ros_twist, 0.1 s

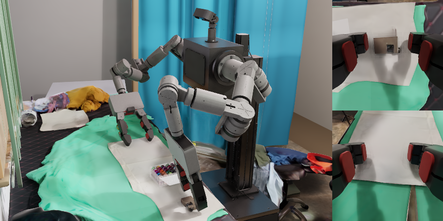R 379 -44 32, -10 75 -66, 99 13 0, 106. L 337 567 51, -27 -8 -96, 1 100 -9, 106. Camera 856 1679 849, -32 -88 -34, -94 34 0

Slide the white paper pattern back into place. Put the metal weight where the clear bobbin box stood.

right_twist: {linear: {x: 0.008, y: 0.012, z: 0.003}, angular: {x: 0.05, y: -0.06, z: -0.05}}
right_gripper: {position: 0.106}
left_twist: {linear: {x: 0.000, y: 0.000, z: 0.000}, angular: {x: 0.00, y: 0.00, z: 0.00}}
left_gripper: {position: 0.106}
